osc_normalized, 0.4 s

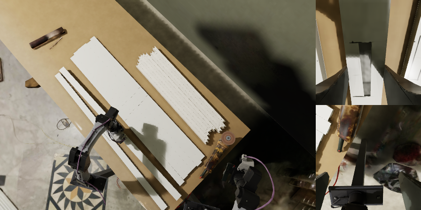R 272 -430 304, 43 -1 -90, -3 -100 0, 87. L 367 298 66, -14 -27 -95, -85 53 -3, 41. Camera 287 -26 1456, 22 6 -97, 25 -97 -1

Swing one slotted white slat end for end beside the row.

[0.000, 0.000, 0.000, 0.000, 0.000, 0.000, -1.00, 0.001, 0.002, -0.210, 0.012, 0.001, -0.002, 1.00]
